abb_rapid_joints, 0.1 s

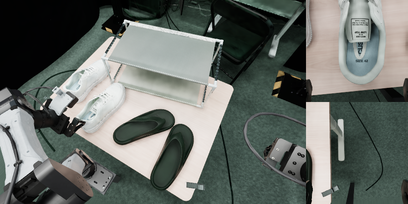R joints -13 77 97 -84 -5 -11, 275 -278 309, 45 -1 -89, -1 -100 0, 98. L joints 73 58 45 -70 31 76, 130 360 143, 53 -3 -85, -9 -100 -2, 98. Camera 66 -26 713, 41 23 -88, 49 -87 0
T_ROB_R: MoveAbsJ [-13.2,77.4,97.4,-83.9,-5.2,-11.4], vmax, fine, tool0;
T_ROB_R: g_MoveTo 98.2;
T_ROB_L: MoveAbsJ [72.7,57.6,45.5,-69.6,30.9,75.9], vmax, fine, tool0;
T_ROB_L: g_MoveTo 98.2;

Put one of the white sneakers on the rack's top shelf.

T_ROB_L: MoveAbsJ [75.1,58.2,44.2,-70.7,34.1,80.2], vmax, fine, tool0;
